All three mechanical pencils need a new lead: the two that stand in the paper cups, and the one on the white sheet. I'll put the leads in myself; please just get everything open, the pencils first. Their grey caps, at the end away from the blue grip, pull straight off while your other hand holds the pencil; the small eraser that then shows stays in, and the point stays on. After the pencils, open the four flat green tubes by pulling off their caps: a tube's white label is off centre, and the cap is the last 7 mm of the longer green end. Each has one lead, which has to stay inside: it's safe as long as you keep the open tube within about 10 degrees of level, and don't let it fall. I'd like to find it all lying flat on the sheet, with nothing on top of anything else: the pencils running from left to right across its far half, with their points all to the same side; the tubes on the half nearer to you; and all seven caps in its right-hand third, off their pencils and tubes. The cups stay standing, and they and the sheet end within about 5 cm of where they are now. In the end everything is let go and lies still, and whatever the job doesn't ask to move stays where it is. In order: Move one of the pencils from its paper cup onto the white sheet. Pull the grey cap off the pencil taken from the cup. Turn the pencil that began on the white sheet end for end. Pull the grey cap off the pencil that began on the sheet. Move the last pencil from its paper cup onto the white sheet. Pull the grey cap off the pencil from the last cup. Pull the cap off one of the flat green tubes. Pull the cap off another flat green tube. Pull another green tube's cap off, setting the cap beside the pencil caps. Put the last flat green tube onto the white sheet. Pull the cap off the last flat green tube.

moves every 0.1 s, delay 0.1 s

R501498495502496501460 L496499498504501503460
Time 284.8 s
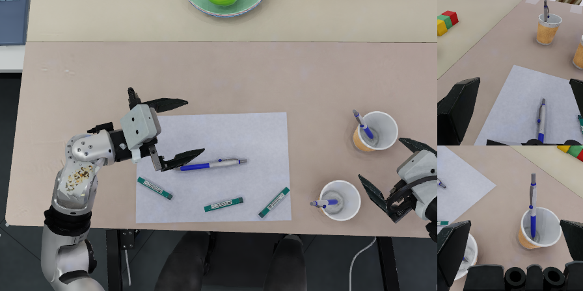C579 R556676279450557565574489566082e572668207 L484677292590531531535494406082e431678238

R502497489505492501460 L492499495507502506460
R497499477509487501469 L486500487512502510460
R492502468511485501488 L481501480514503511475
R492500475509489500500 L486499485511502508487
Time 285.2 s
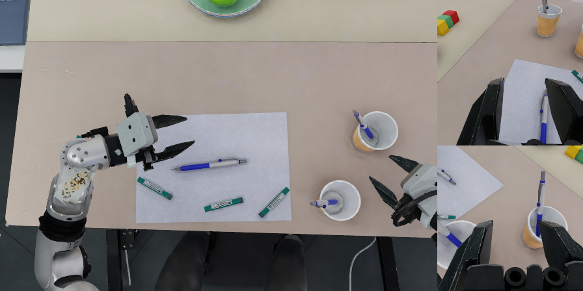C579 R556677273443553563568488572040e571670204 L480678289588535532533504406032e429678235

R488501476509488499500 L488498484512503508500
R484506474509487500500 L487502481513502509500
R486508476507488501500 L487503483511502508500
R485507479508489500500e493501482 L490501485512502507500
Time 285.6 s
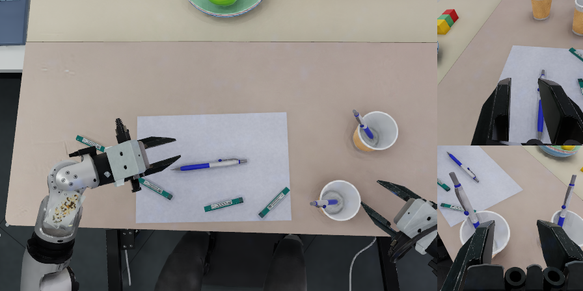C579 R551679263433545559557481580039e567674196 L475681281585540534528520406024e425678226

R485507482507489499500e495497483 L491503488511502507500
R483508482506489502500 L490506487510502508500
R485505487506491502500 L492503490509501506500
R486506489505491502500 L494503495508501507500
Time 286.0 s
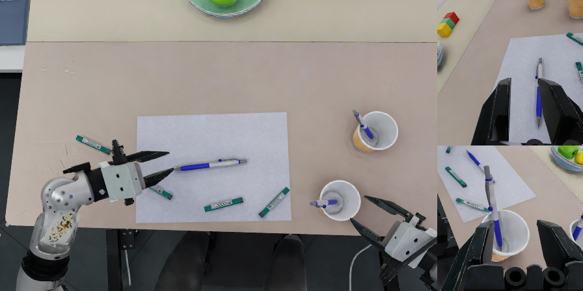C579 R547681258427541555548473584039e564675191 L472682277583542536524532408024e423678220

R488507492504491501500e500497496 L497503499508501506500
R489506494504491501500e503494498 L498504502507501506500
R492503496502494502500 L499505501504501504500
R492501499502497503500 L499504500
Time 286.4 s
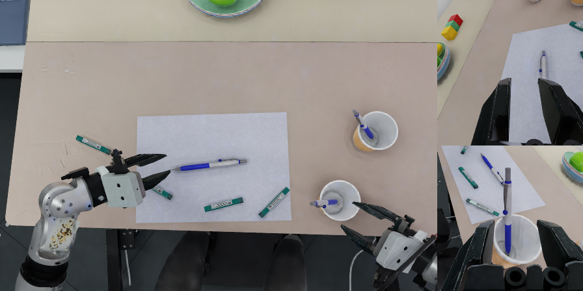C579 R544684257423539550540469586039e564675191 L472683277581543539520541411024e423678219

R493502501 L499503500
R492503502e503495499 L498502500
R492503502e504493499 L499503500
R493502501 L499502500
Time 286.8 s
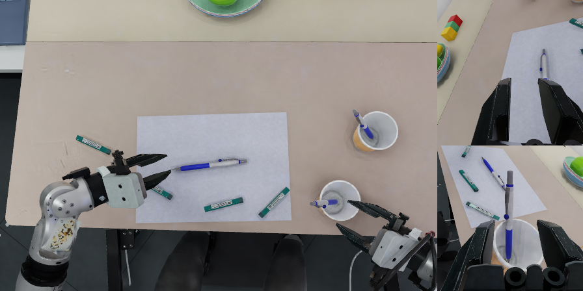C579 R543684257422538550540469586039e564675191 L472683277581543539520542411024e423678219

R495500500 L499502500
R497499498
R498499498
R498499498
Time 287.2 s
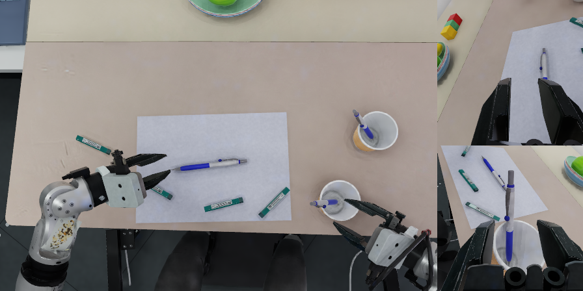C579 R542685258422538550540469586039e565674191 L471684277581544539520541411024e423678219

R498499498
R498499498
R498499499
hold
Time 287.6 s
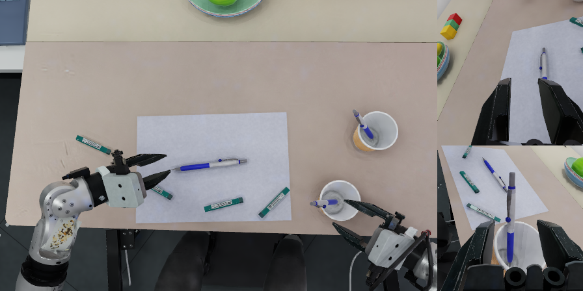C579 R541684257421537549540469586039e565674191 L471684277581544539520541411024e423678219

hold
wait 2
R492505504
R484510508498500500500
R480513510
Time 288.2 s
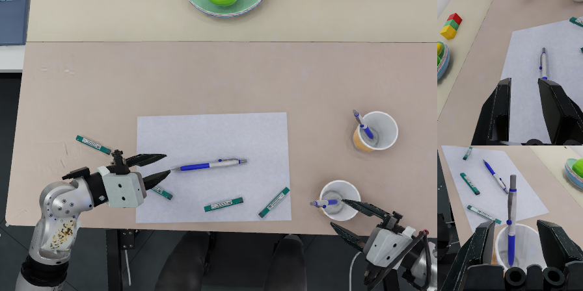C579 R539686259421537549540470587039e565674191 L471684277581544539520541411024e423678218

R481513510
R486510507
R491507505
R495504503500500500482
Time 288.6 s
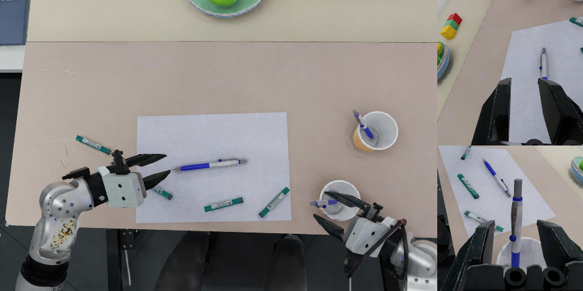C579 R534689261421538548540471587039e565676193 L471684277581544539520541411024e423678218

R498501502500500500482
R499501501500501500490
hold
hold
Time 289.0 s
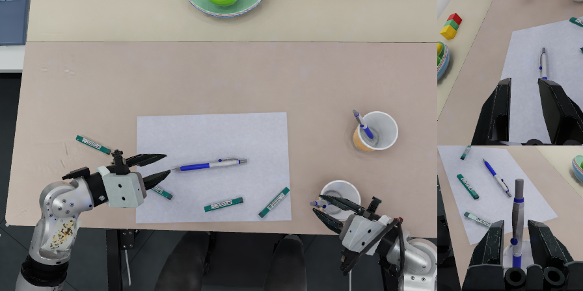C579 R533689262421538549540472587022e565676194 L471684277581544539520541411024e423678218

hold
hold
R500500500500500499478 L500500499504501504500
R500500500500500500478 L500500499509502507500
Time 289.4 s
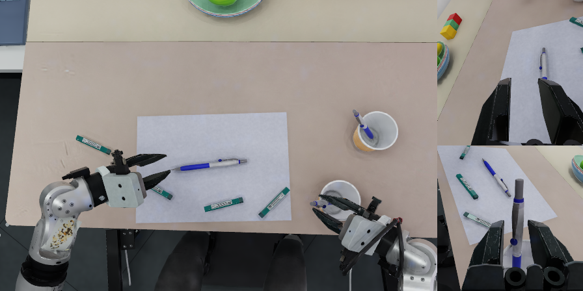C579 R533689262422538549540472587016e564677194 L471684277581544539520541411024e423678218

R500500500501500500490 L500499499514503511500
R500500500501500500492 L500498499517503512500
R498493500500500500492 L500497499518503514500
R495485499500500500492 L500496500518504514500
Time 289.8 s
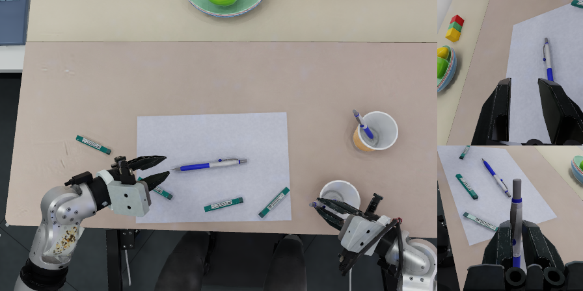C579 R533689262422538549540471587009e565676194 L471685276576548544510558419024e422677216

R490472498 L500495500518504513500
R487463498 L500497500517503512500
R488467498 L500497500513502509500
R488466498 L500496500513502509500
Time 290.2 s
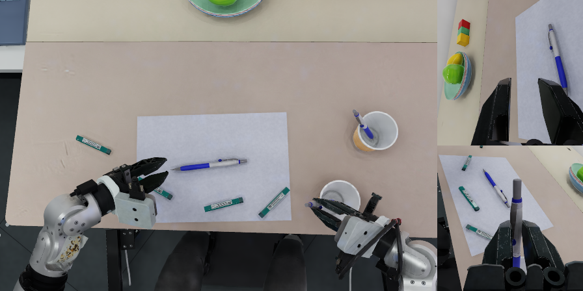C579 R530681261422539549540471587009e567673194 L471685276571550549499571430024e421677215

R487464498 L499496500513503510500
R488467498 L499497499512502509500
R481481507499498497492 L500497500513502510500
R474493517498495494492 L500497500514503510500
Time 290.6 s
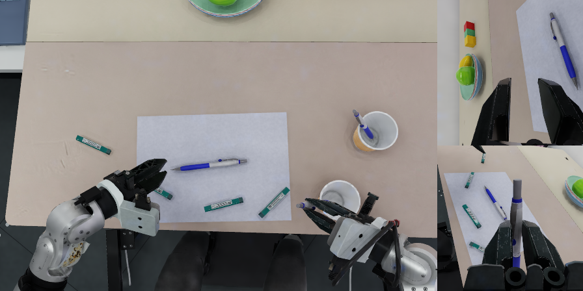C579 R525670261422539548539470587009e570667197 L471685275567551554488579440024e421676213

R476501516497495494492 L500497500512503509500
R479512516495496494492 L499497499512502509500
R479519520495496492492 L500497499513502509500
R480520520496495490492e500476541 L500497500512502508500
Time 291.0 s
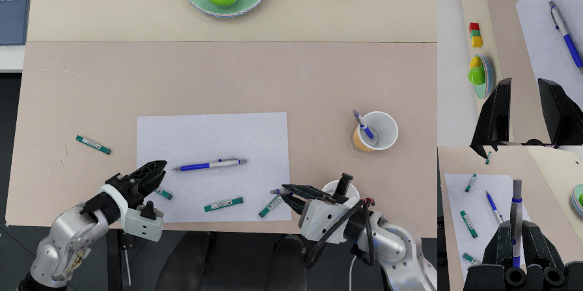C579 R514669268422547541526466590009e574660212 L471685275563550560476585454024e421676211

R480526519493495490492e494489543 L500497500513503509500
R478530518492495489492 L500497500513502509500
R480529518493495489492 L500497499512502508500
R481534516492496486492 L500497500512502508500
